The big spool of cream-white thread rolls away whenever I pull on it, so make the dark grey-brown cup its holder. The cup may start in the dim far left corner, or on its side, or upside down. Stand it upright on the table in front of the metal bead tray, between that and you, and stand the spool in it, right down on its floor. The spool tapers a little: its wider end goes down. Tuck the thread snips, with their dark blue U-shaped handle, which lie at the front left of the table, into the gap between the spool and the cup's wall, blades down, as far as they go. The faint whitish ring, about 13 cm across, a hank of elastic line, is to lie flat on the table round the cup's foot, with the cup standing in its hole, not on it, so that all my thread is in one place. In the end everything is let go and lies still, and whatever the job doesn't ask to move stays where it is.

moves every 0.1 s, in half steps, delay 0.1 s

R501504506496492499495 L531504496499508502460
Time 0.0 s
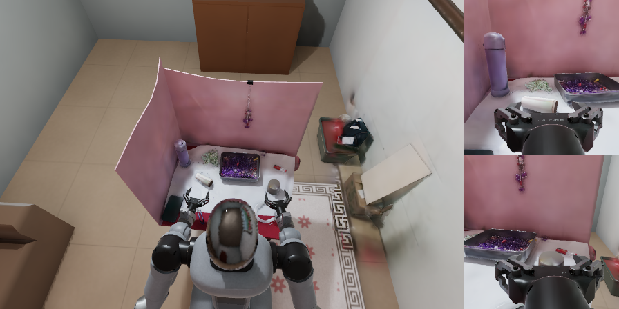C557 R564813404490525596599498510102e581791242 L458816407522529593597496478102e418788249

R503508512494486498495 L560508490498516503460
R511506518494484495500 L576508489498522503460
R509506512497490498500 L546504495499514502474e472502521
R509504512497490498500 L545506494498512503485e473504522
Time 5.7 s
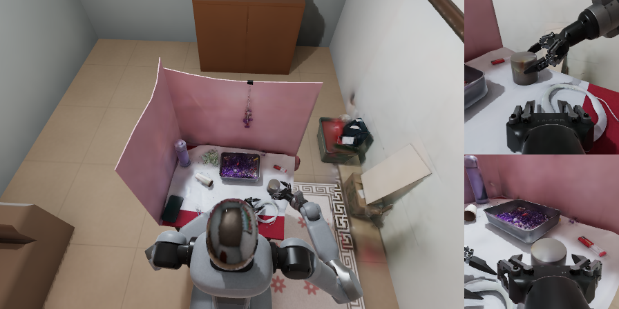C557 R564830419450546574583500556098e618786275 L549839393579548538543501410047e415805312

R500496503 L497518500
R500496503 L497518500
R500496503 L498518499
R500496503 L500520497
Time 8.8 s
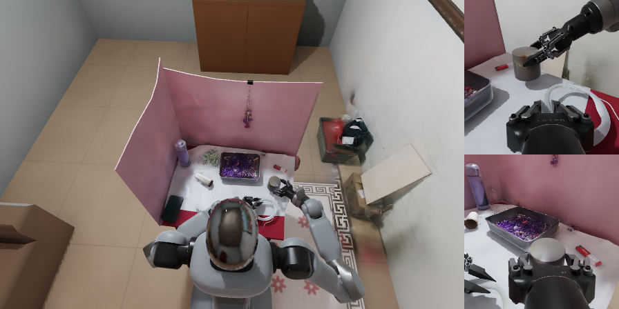C557 R564821419450546574583501555071e620784276 L547833395580546540544501410021e412804314

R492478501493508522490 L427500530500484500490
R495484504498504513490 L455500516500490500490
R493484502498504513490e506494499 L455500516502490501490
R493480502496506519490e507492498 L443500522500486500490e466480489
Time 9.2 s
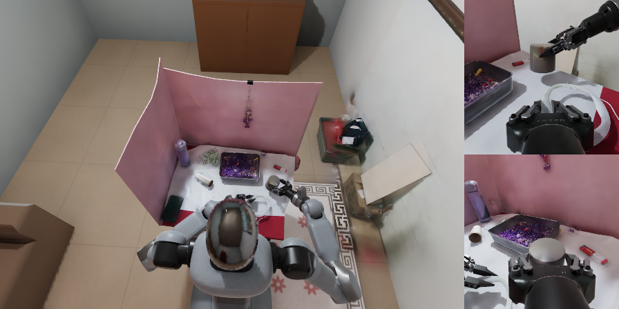C557 R562818419448542574584514552071e617786275 L536833400576546546551501414021e407801310

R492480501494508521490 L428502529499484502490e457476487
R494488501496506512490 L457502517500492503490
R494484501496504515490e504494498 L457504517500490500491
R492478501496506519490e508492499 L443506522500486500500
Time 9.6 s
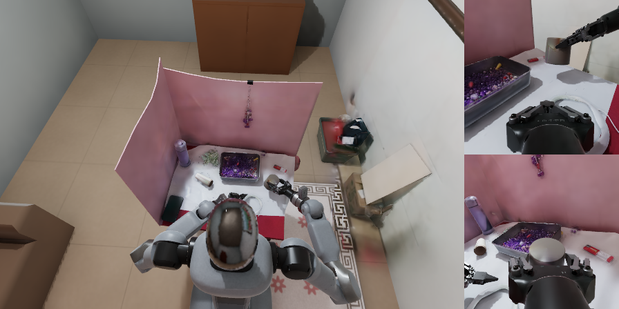C557 R561814419446538575584527547071e617787274 L526833405572546552558501419000e401798308

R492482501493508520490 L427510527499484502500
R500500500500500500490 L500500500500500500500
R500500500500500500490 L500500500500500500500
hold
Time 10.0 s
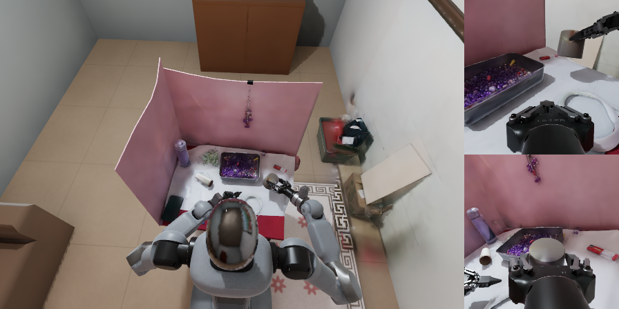C557 R560813420445536576583534544071e617786274 L519833408569546556563501422000e399797305

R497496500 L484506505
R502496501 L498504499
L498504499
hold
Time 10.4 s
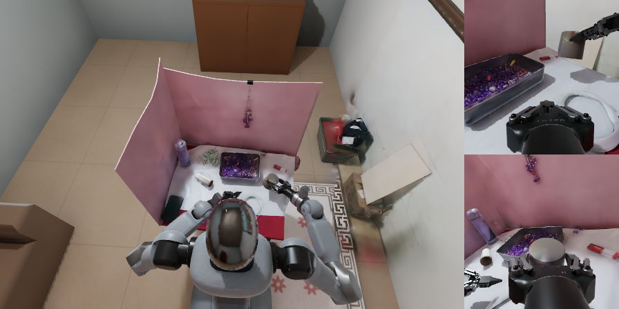C557 R560812420445536575583536543071e617786274 L518833408568546557563501423000e399797304

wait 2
R489490502498504509490 L516502475498500503500
R480480503496506519490 L536502452
R476478502494506521490e502498501 L549498439496504502500
R478476503493508522490e509494502 L545506441494502505500e513508500
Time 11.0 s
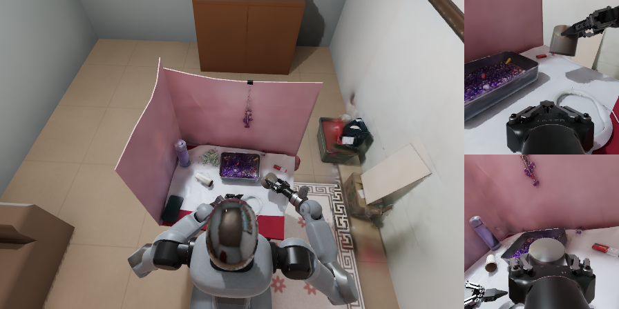C557 R557809420444532577580546539071e615788274 L523834401567549556564500423000e401798303

R472476501491508526490 L545510444495502506500e515510504
R479484502495504516490 L535504461
R483486502495504516490e510492503 L516518485498502503500
R483486502491506526490e515488504 L506538495495500506500
